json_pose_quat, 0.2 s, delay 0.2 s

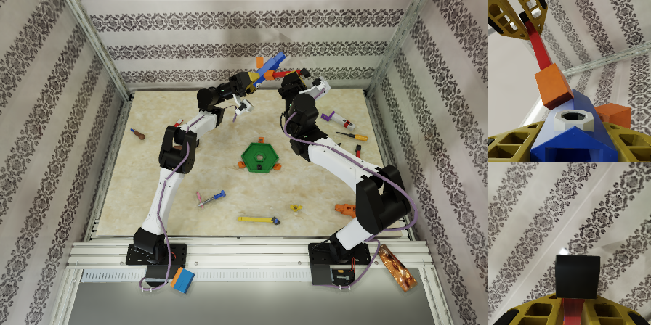R 459 -151 372, 99 -7 12, 6 -56 -82, 12. L 530 -39 302, 10 -90 42, 51 -32 -80, 38. Camera -173 -11 966, 49 2 -87, 0 -100 -2
{"right": {"position": [0.459, -0.151, 0.372], "rotation": [0.329, -0.576, 0.331, -0.671], "gripper": 0.012}, "left": {"position": [0.530, -0.039, 0.302], "rotation": [0.251, 0.104, 0.528, -0.804], "gripper": 0.038}}

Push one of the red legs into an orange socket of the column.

{"right": {"position": [0.462, -0.145, 0.365], "rotation": [0.327, -0.588, 0.323, -0.666], "gripper": 0.007}, "left": {"position": [0.526, -0.042, 0.305], "rotation": [0.247, 0.111, 0.528, -0.805], "gripper": 0.000}}
